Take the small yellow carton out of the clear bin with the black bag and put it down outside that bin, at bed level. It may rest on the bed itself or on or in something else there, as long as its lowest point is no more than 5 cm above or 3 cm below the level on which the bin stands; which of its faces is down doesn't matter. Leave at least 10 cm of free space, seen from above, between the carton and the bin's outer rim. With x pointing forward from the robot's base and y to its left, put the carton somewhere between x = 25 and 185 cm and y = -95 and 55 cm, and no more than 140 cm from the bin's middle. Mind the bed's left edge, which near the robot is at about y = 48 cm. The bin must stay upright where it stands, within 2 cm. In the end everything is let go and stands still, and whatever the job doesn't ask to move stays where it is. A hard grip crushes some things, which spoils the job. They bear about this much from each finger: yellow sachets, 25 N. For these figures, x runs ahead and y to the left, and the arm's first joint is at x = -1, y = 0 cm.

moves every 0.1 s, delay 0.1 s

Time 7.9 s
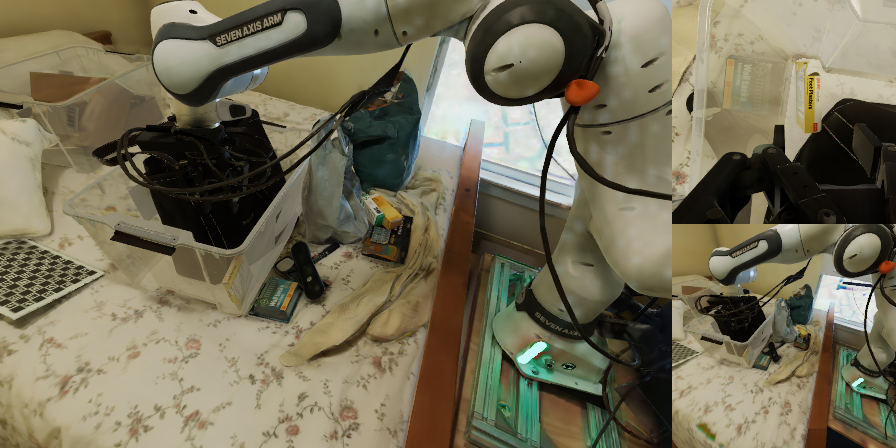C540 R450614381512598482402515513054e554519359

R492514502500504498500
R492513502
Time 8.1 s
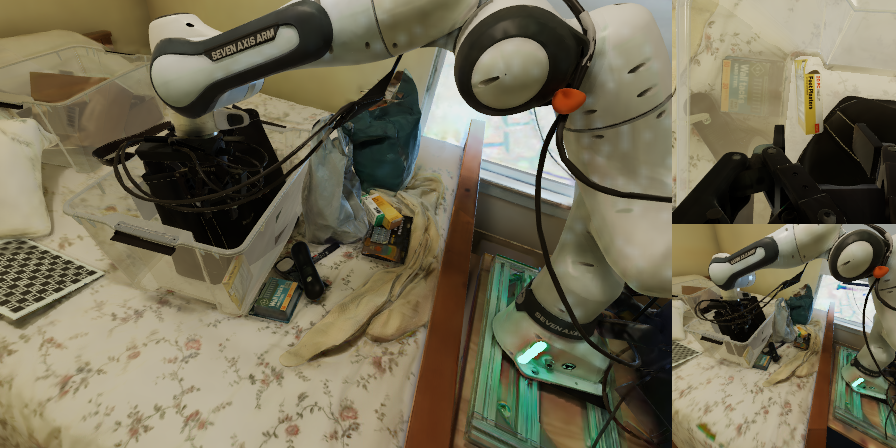C540 R450616381513597482402516515054e553521359

R492512502
R491511501
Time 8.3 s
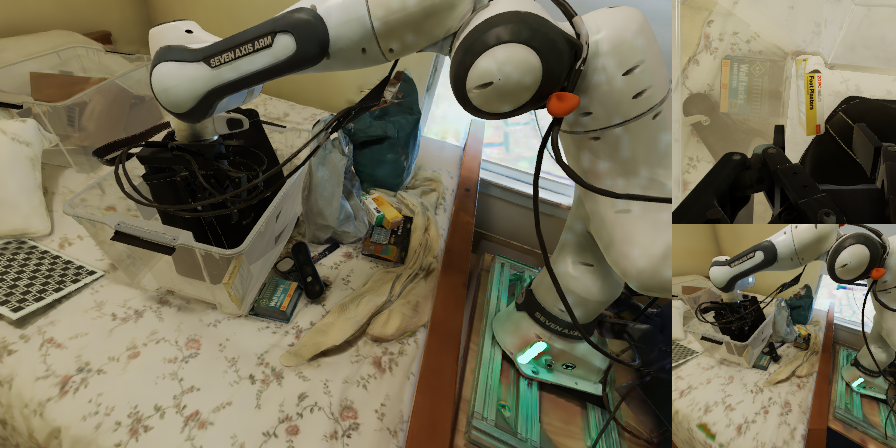C540 R450618381514597482403517515054e552522359

R491509501
R491508501
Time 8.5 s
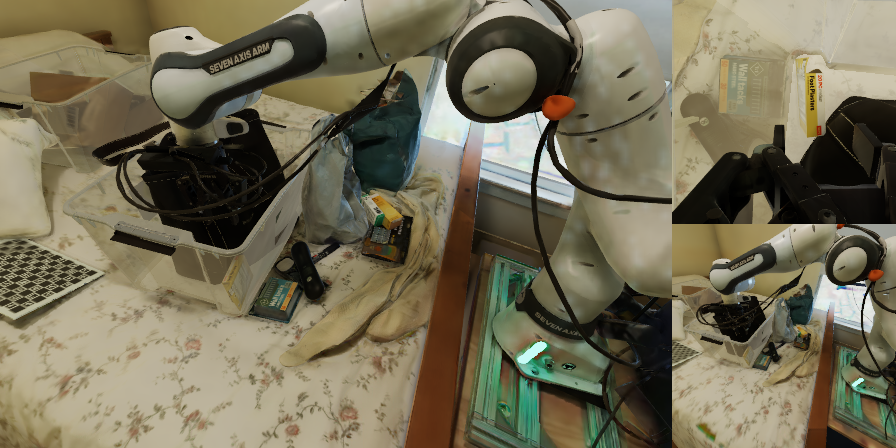C540 R450621381514597482403517515054e551523359

R491508501
R491508501
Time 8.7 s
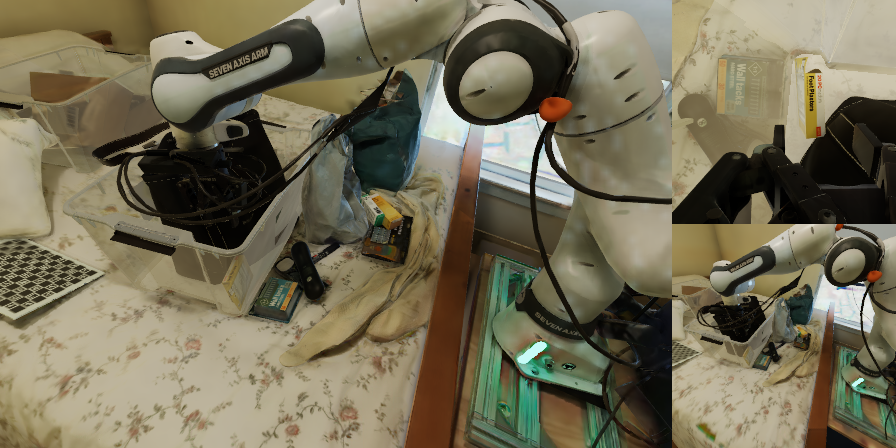C540 R450622381514597482403517515054e551524360

R491506501
R491503501
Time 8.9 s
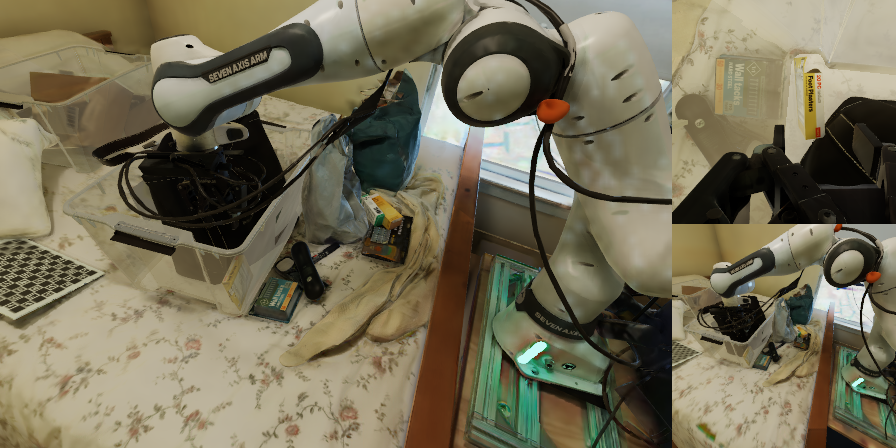C540 R450623381514597482403517515054e551525360

R491501501
R492499500
